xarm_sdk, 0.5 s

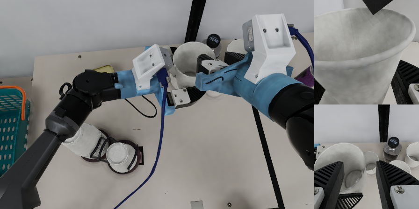R 376 -181 338, 75 18 -64, 9 -98 -18, 44. L 389 -152 259, 17 -96 -23, -98 -17 1, 73. Camera 166 -40 720, 32 -3 -95, -11 -99 -1
right.set_servo_cartesian([375.9, -180.8, 338.3, -164.3, -48.5, -6.7])
right.set_gripper_position(390)
left.set_servo_cartesian([389.0, -152.2, 259.0, 176.5, -76.6, -76.6])
left.set_gripper_position(651)

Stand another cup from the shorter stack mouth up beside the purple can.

right.set_servo_cartesian([401.8, -176.5, 309.9, -166.3, -43.2, -4.5])
right.set_gripper_position(0)
left.set_servo_cartesian([388.9, -152.2, 259.0, 176.6, -76.6, -76.6])
left.set_gripper_position(557)
